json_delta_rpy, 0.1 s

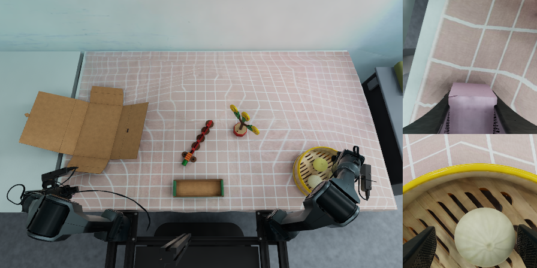R 186 -565 53, -4 -29 -96, -98 19 -2, 73. L 121 531 18, 21 6 -98, 29 -96 0, 28. Camera 6 -21 1016, 35 0 -94, 0 -100 0

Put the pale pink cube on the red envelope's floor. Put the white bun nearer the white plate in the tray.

{"right": {"position": {"x": -0.4, "y": 0.1, "z": 0.2}, "rotation": {"roll": -0.3, "pitch": 0.1, "yaw": 0.2}, "grip": 0.40}, "left": {"position": {"x": -0.1, "y": -0.1, "z": 0.4}, "grip": 0.26}}
